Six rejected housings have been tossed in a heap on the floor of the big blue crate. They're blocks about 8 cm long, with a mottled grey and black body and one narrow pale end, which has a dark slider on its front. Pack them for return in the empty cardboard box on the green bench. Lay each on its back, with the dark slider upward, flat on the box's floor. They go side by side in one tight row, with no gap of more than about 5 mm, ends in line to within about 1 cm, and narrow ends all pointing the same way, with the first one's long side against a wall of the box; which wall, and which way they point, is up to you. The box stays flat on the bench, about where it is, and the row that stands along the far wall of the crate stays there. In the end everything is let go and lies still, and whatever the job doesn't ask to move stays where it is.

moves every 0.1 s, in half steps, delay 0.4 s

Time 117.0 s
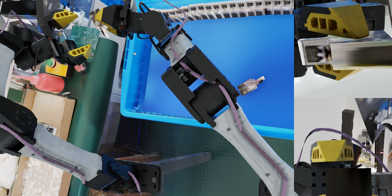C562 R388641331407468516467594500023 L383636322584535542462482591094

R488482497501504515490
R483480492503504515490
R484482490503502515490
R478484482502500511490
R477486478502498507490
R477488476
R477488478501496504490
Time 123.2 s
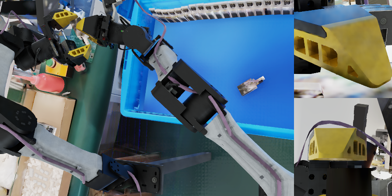C562 R376636325410459518459591502023 L383636322584534542462482591094

L500500498500500502486
L500500498500500502486
L500500498500500502486
hold
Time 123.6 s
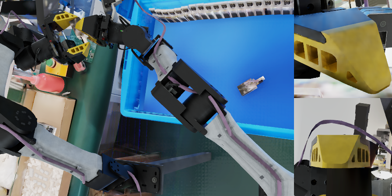C562 R376635325411459517458591502023 L383636322584534542462481591081

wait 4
R500502500500498500521
R498502500500498500521
R498502500500498500515
hold
hold
hold
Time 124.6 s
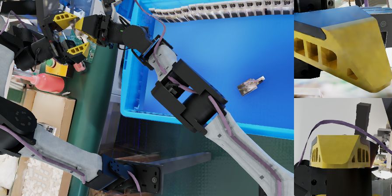C562 R376635325411458517458591502035 L383636321584535542462481591081

R499506498
R499512496499496498500
R512522493
R525528490497496497500
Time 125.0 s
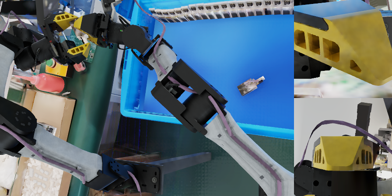C562 R376634325411458517458591502042 L383636321584535542462481591081

R547538485497496495500 L500498498
R565530485 L499498496
R580510482497500497500 L499488479505498505490
R586504477493500494500 L498480465508496508490
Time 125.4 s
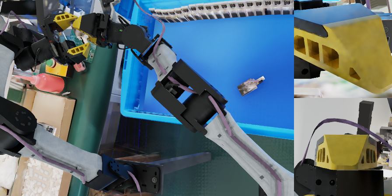C562 R376635324411458516458591501042 L383636321584535542462482591081

R561492476495500497500 L497484468506496508490
R547476474499500498500 L490488467507494512490
R538476478499500498500 L486498466504492515490
R536490480495500495500 L485506461501492515490
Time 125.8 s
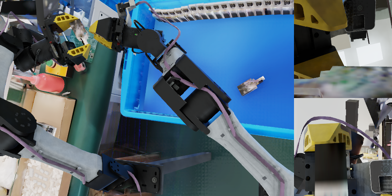C562 R385643322408464518463593495042 L383636319583536542462482591081

R528492488 L481502469503492515490
R518496494 L481502477503492513490
R512496495 L484508480502494511490
R510498494 L485508484502494509490
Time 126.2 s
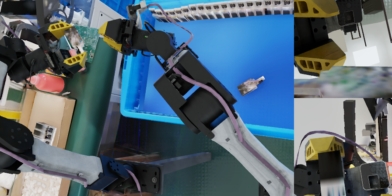C562 R393642319407468520466593491042 L383632312580539546459478589081

R508498494 L484508488502496509490
R508496494 L486508490502496507490
R507494496 L486506490504496507490
R507492498 L488506489505496505490
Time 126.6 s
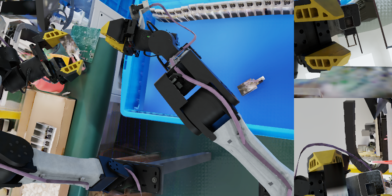C562 R394641319407469521466594490042 L381630308575543550457475587081

R504494501 L489504493505496505490
L492506498505498505490
L493508502
L495510505
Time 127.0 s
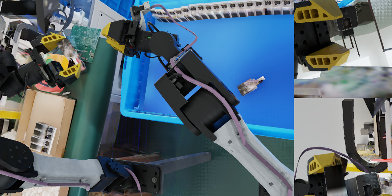C562 R395641318407469520467594490042 L380630305573544552455474585081

R498504500 L493510504
L495510505
L495510503
L495508503
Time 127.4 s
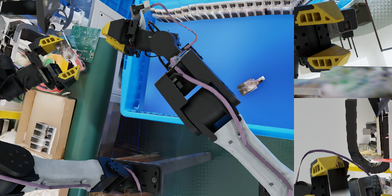C562 R396640318407468520466594491042 L379629304572544554454472584081

L498506501
L498504501
L500504502
hold
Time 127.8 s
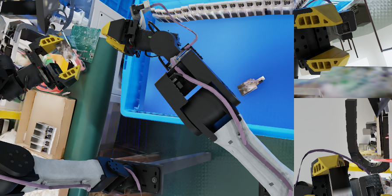C562 R396640318407468520466594491042 L379630304571545554455470584081

hold
hold
hold
hold
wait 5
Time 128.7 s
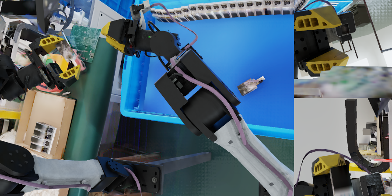C562 R396640318407468520466594491042 L378630305571545554455470584081

R508506502510508494511 L486510490488496505490
R514510503522518487511 L472522481477490511490
R527516500532526479506 L452528468465482516490
R534508502539530474500 L438526460458476521490
R545502503544532471500 L429520454454472522490
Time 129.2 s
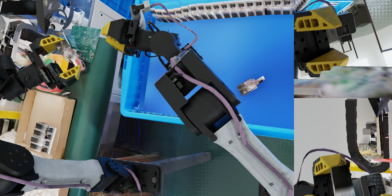C562 R396641318407468520466594491045 L378631305571545554455470584081

R550502506545534468500 L423514451453470524490
R552512504542534463500 L422512448453468524490
R553520502541532458500 L423512444451468523490
R553524502539528456500 L423512442451466523490
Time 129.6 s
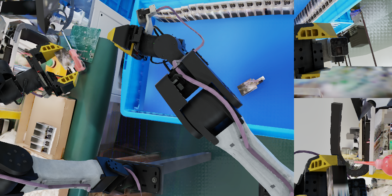C562 R399646316406477525477597504053 L371636301563558552450479584081

R553526502540526454500 L421512442451466523490
R555530503538524452500 L419516442449466523490
R553532501539522450500 L419516442449466523490
R554534499537518447500 L418516439449466523490
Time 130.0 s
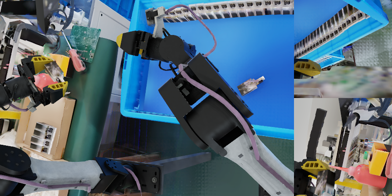C562 R407647314407488534496597524053 L359638294547575546439490579081

R554536499535514447500 L418514437449464525490
R556538499533512446500 L419512435451464525490
R556540497534508444500 L419510435451464525490
R557542495532506442500 L419510435451464525490
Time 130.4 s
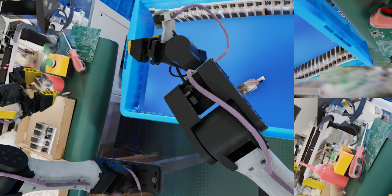C562 R415651313409502542520590539053 L347640287532588535428498570081

R557542493531502442500 L417508437450464527490
R558542491529498441500 L417508435448464527490
R558544489527496441500 L417506433448462527490
R559548487525492440500 L417506433450464527490
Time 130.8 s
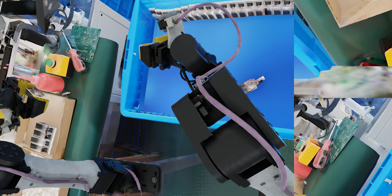C562 R422655312414517548543575551053 L335643279517597519418503557081

R560550483523490440500 L419506435451464525490
R560550483520486441500 L436510448460472519490
R560550482518484441500 L450516459468480513490
R560548482516480440500 L475524469478488507490
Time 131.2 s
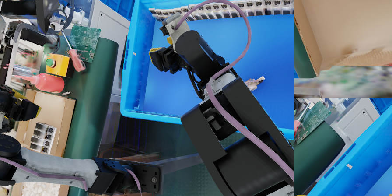C562 R430659310420531551559553561053 L322645273504600499410504543081

R561548478514476442500 L483528475486492507490
R561548478512472443500 L490526481490494506490
R559546477512470443500 L492528484492496506490
R557542479511468445500 L489514487494496507490
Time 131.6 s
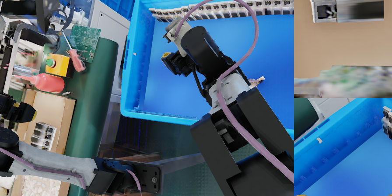C562 R438663309427546550566529569053 L313649268498599484405504531081

R554534482513464448500 L488504489494496507490
R555528484510462451500 L490496489494496507490
R555526484509460453500 L491496487495498505490
R556528483505456454500 L493496488493498504490
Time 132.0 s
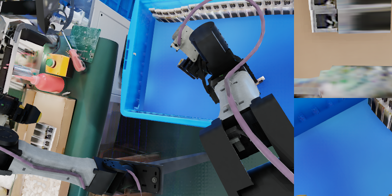C562 R447670306436562545562507578053 L313654266499598481405505530081

R555530478504454456500 L493496486493498504490
R555530478500450459500 L495496488493498504490
R556536472497450460500 L496496491
R557542470493448461500 L499498494
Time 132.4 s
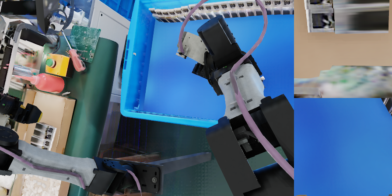C562 R454675304444574538547490588053 L312655266498598481404504529081

R558552465489446462500
R559558461484444465500
R559554459483444467500
R557550458482442471500
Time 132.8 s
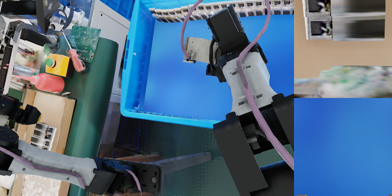C562 R462676304452582531524478595053 L312655265496598478404502528081

R558548456479440474500
R558548454478440478500
R559548452476440480500
R558546448473444485500
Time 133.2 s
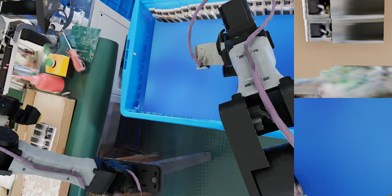C562 R470681303459589519496478597053 L311655265496597478404502528081

R554544447468446486500
R546544445465462492500
R536542445465476494500
R523532446468486496500
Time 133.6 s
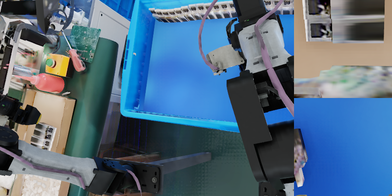C562 R477686301465594506469482593053 L311655265496597478404502528081

R512530451474492498500
R504530458478496497500
R501532461480498497500
R499534463480498497500
